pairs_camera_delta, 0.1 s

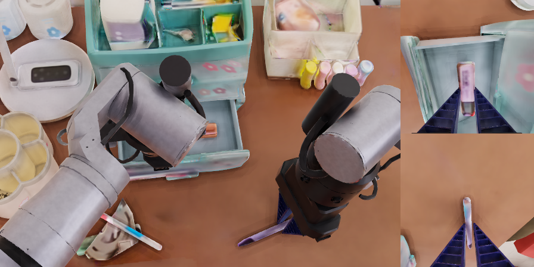R 134 145 869, -16 49 85, 40 82 -40, 16. L -59 -3 903, -5 8 100, -11 -99 7, 24. Camera 859, 0 -44 -90

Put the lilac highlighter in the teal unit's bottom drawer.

R: position x=+0 y=+1 z=-1 rotation rx=-0.1 ry=+0.0 rz=-0.1 grip=-16 | L: position x=+1 y=+0 z=+0 rotation rx=+0.1 ry=+0.5 rz=-0.2 grip=+14
